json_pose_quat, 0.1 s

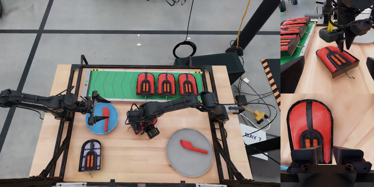R -68 -20 72, -8 9 -99, -86 -52 2, 26. L -11 178 187, -2 -97 -24, -100 2 0, 79. Camera -299 3 1034, 41 1 -91, 1 -100 0
{"right": {"position": [-0.068, -0.020, 0.072], "rotation": [0.022, -0.869, 0.492, 0.057], "gripper": 0.026}, "left": {"position": [-0.011, 0.178, 0.187], "rotation": [0.439, 0.551, -0.562, 0.434], "gripper": 0.079}}

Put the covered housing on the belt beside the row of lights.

{"right": {"position": [-0.068, -0.021, 0.093], "rotation": [0.022, -0.869, 0.491, 0.058], "gripper": 0.060}, "left": {"gripper": 0.080}}
